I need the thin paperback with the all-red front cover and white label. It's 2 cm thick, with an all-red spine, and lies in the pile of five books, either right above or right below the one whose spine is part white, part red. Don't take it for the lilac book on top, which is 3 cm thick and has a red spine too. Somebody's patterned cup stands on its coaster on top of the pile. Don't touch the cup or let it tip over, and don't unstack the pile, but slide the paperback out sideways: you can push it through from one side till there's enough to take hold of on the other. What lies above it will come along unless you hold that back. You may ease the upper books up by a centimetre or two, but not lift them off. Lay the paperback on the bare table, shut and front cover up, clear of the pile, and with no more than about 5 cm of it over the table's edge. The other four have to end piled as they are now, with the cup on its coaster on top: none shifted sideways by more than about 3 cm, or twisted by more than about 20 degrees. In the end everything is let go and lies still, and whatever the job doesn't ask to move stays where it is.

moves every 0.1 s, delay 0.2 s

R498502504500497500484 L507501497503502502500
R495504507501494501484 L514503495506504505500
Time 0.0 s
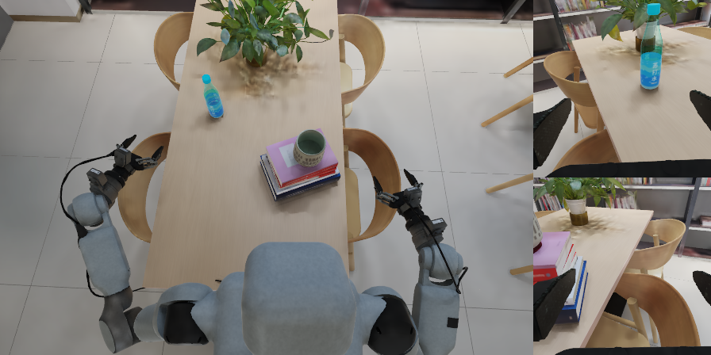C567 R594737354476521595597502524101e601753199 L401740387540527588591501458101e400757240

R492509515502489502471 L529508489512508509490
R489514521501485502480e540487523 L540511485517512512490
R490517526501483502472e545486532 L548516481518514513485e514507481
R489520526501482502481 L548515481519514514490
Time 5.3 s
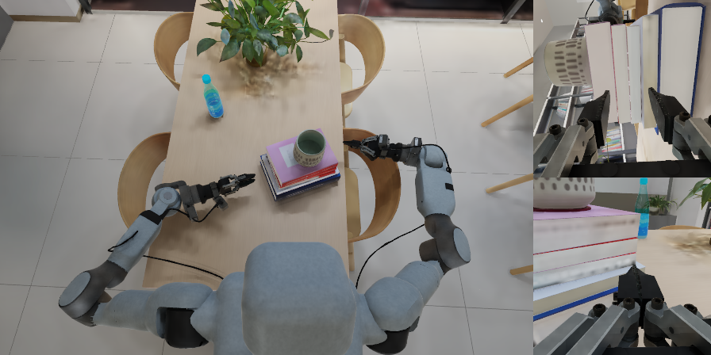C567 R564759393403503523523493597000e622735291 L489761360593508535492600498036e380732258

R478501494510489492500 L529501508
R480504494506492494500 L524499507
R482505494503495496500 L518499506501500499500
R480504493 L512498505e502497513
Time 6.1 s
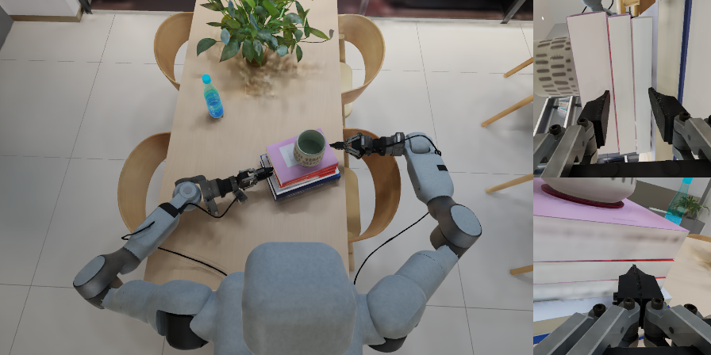C567 R550760390401513511507477597000e625722298 L503761365593507536493600499036e383735267

R479495490 Le497492506
R475496488500497501500 L502499500e496490507
R476497488500497501500 L502499499
R479497488500497501500 L502499499
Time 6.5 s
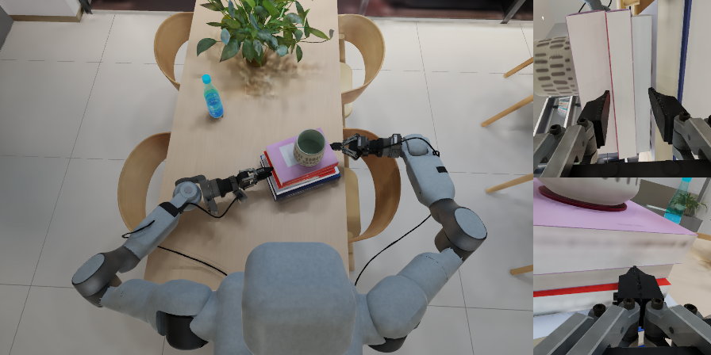C567 R547759389402514513509478597000e627722296 L503761366593507536493600499036e383734268

R481497489500497501500 L502499499
R482497490500497501500e498506498 L502498499
R481497490500497501500e498507499 L502498499e498492506
R481497490500497502500 L502499500e497491507
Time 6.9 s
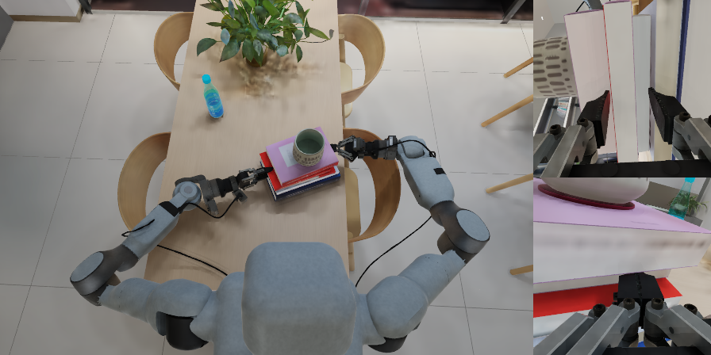C567 R543759388402515513509478597000e628722294 L503761366593507536493600499036e382732270

R481497490500496502500 L502499499
R482497491501497501500
R484497492501497501500
R487497492500497501500 L501499499500500499464
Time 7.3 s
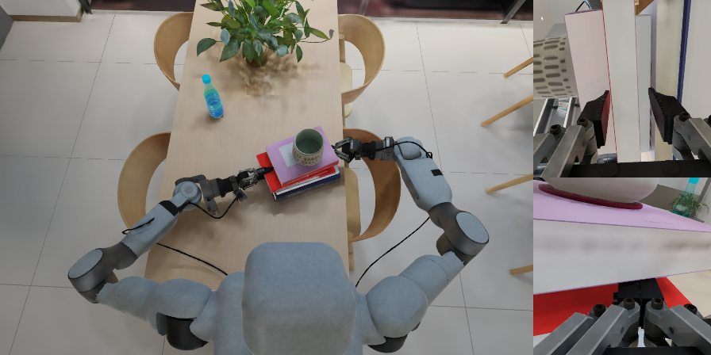C567 R540759386402514512509478597000e628723293 L503761366593507536493600499036e382730271

R490497493 L501499499500500499464e499496504
R490497494 L501501499500501500474e499496504
R491497494 L501503499499501501479
R491497494 L501503499499500501479
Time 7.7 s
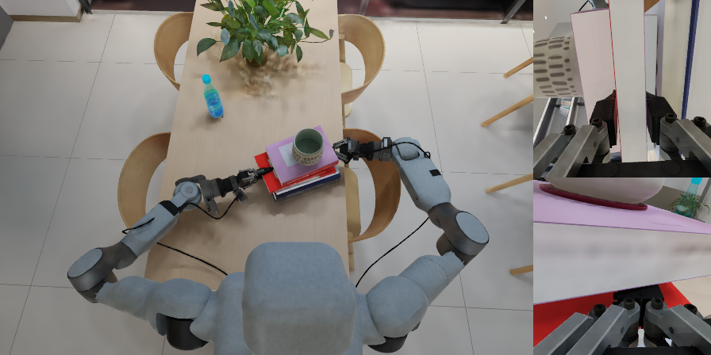C567 R539759386402514512509478597000e628723293 L503760366593505536495600499021e381729271

R491497494 L501503499500500501479
R490497494 L501503499
R490497494 L501503499
R491497494 L501503499
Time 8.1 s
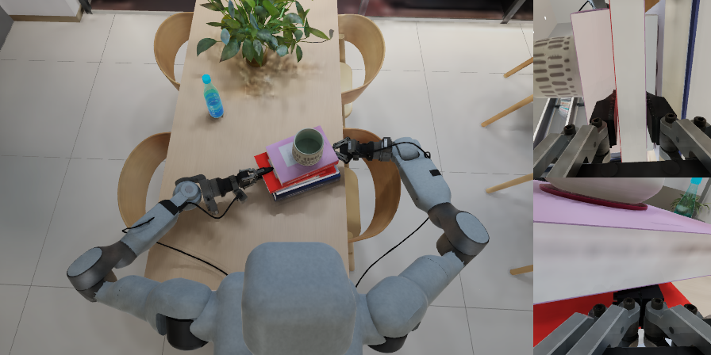C567 R539759386402514512509478597000e628724293 L503760366593505536495600499021e381729272

R491497494 L501503499
R490497494 L501503499
R490497494 L501503499
R491497494 L501503499
R491497494 L501503499
R492497494497498504500 L501503499
R493496495493498507500 L501503499
R494496496489498510500 L501503499
R495496497488499511500 L501503499
R496497498490499510500 L501502499
R497496499491499509500 L501500499499500502490e497491505
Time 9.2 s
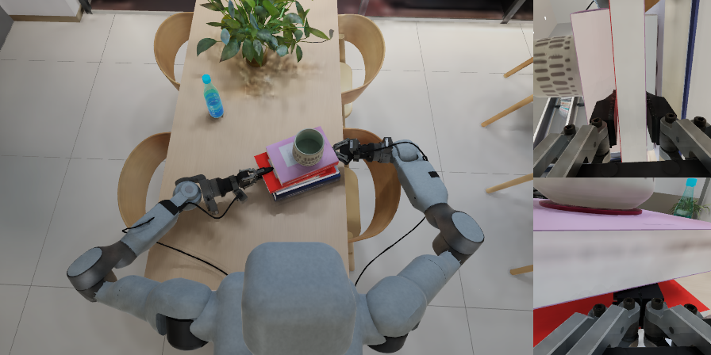C567 R540759385401504511510493599000e626726294 L503760366593505536495600499022e381728272

R497496500495499505500 L500495499499500504490e494484504
R496497500 L498491498499501505490
R496497499 L489491495499501505490
R496497500 L481493492499500504490
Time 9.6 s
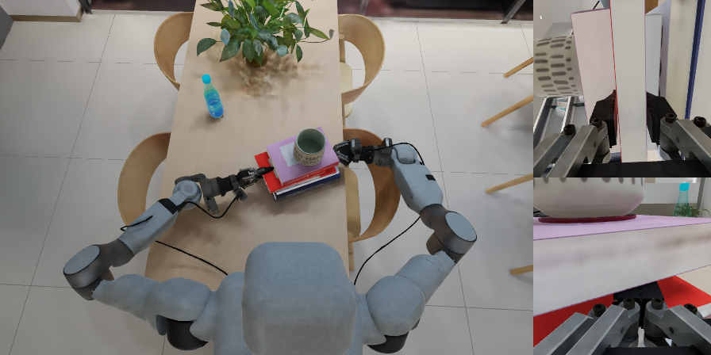C567 R540759385401498510510502599000e624729295 L503758366593509536491600497022e379724272

R498497500 L475495492499500504490
R499497500 L475497493499500503490
R500497501 L482499497
R500498501 L485500498500499503490
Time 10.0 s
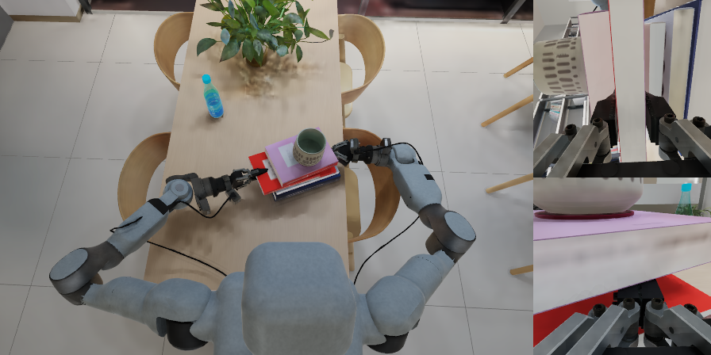C567 R539759385400498509509502600000e624729295 L496755362593513535487599496020e376718268

L485499497
L484500497
Re502494501 L487501498499500502490
Re503493502 L489500499
